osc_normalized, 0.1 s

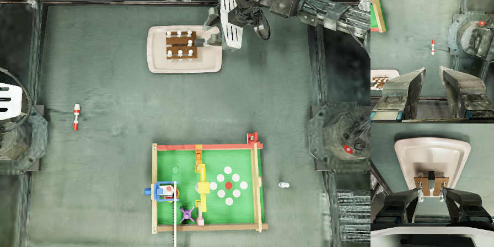R 274 -75 91, -3 50 -87, -100 -5 0, 35. L 0 295 338, 1 -1 -100, 0 100 -1, 20. Camera -116 -4 858, 18 -2 -98, 0 -100 2

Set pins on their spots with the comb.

[-0.005, 0.001, -0.004, -0.002, 0.002, -0.004, -0.44, 0.000, 0.000, 0.000, 0.000, 0.000, 0.000, 0.19]
